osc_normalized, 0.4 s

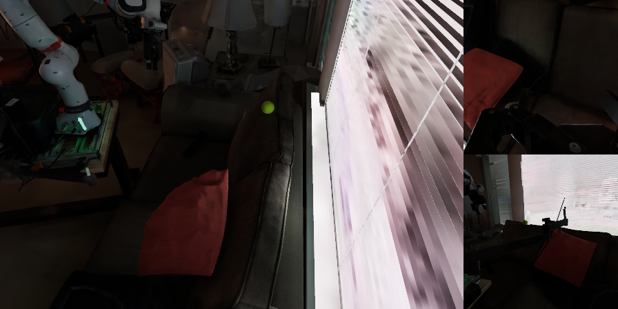R 397 -58 623, -13 -47 -87, 18 85 -49, 89. Camera 549 -1315 1218, 13 72 -68, 98 -17 0

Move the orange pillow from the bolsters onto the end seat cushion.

[0.075, -0.220, -0.283, -0.225, -0.124, -0.140, -1.00]
